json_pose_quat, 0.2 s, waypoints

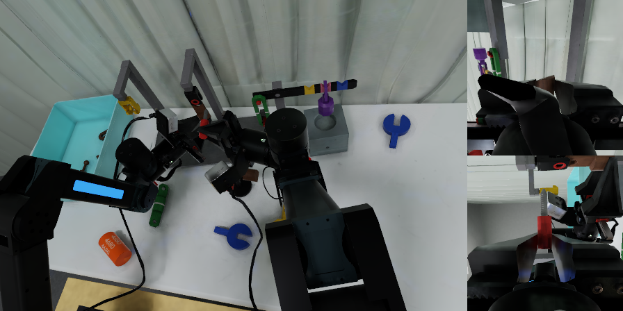R 459 56 242, 24 97 -2, -3 -1 -100, 16. L 557 122 146, 82 -58 0, 57 82 -2, 26. Camera 165 -189 705, 45 32 -84, 20 -95 -26
{"right": {"position": [0.459, 0.056, 0.242], "rotation": [0.696, -0.708, 0.093, -0.075], "gripper": 0.016}, "left": {"position": [0.557, 0.122, 0.146], "rotation": [0.671, 0.208, 0.678, -0.219], "gripper": 0.026}}

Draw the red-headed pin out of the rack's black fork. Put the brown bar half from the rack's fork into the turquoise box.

{"right": {"position": [0.455, 0.041, 0.248], "rotation": [0.696, -0.708, 0.094, -0.075], "gripper": 0.000}, "left": {"position": [0.551, 0.135, 0.137], "rotation": [0.664, 0.193, 0.691, -0.212], "gripper": 0.000}}
